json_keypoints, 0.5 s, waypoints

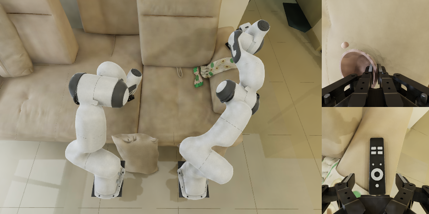R 819 -595 241, 45 0 -89, 35 -92 18, 75. L 477 218 22, -9 38 -92, 18 -90 -39, 8. Camera -184 -37 1194, 47 -1 -88, 0 -100 2
{"right": {"points": [765.1, -595.1, 348.4, 803.0, -551.5, 233.0, 835.7, -638.9, 249.7]}, "left": {"points": [488.0, 172.6, 132.5, 479.2, 205.3, 16.5, 474.2, 230.4, 27.3]}}

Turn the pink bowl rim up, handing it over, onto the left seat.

{"right": {"points": [771.3, -593.6, 360.0, 811.0, -554.6, 243.6, 844.7, -640.5, 264.8]}, "left": {"points": [494.1, 173.4, 127.0, 486.9, 208.9, 12.1, 483.1, 227.0, 19.7]}}
